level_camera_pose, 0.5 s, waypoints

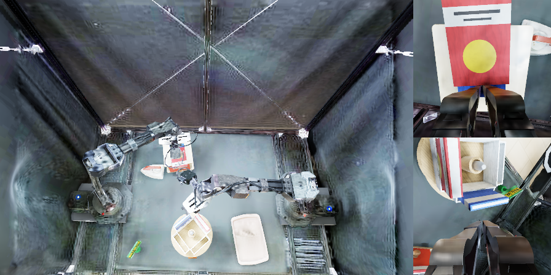R -42 929 148, -44 87 -24, -65 -49 -57, 0. L -133 1115 496, 1 100 -3, -99 0 -15, 0. Camera 1256, 2 90 44, 100 -2 0
R489732287456587476435451443000 L467779374501600497401500485000

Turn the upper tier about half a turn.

R491731288456587479463461416000 L467771378500600497401500486000
